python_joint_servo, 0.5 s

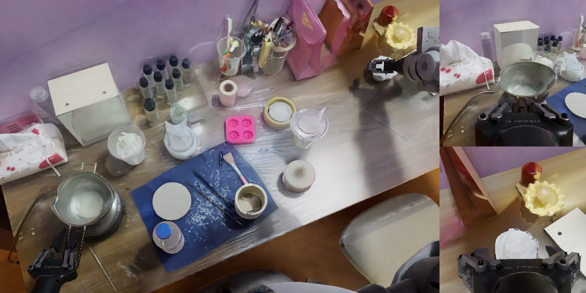R joints -153 -13 77 75 115 -18 12, 501 -659 47, 51 -21 -84, -39 -92 0, 102. L joints 128 -49 -59 -132 -39 21 11, 360 281 149, 79 -32 -52, -38 -92 -1, 20. Camera 106 29 999, 34 -14 -93, -39 -92 0
right.servo_j([-2.662, -0.234, 1.336, 1.306, 2.009, -0.316, 0.209])
right.gripper.move(0.102)
left.servo_j([2.227, -0.862, -1.025, -2.302, -0.687, 0.358, 0.186])
left.gripper.move(0.020)

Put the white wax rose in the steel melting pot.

right.servo_j([-2.628, -0.242, 1.286, 1.306, 2.022, -0.305, 0.203])
left.servo_j([2.230, -0.860, -1.021, -2.298, -0.689, 0.358, 0.182])
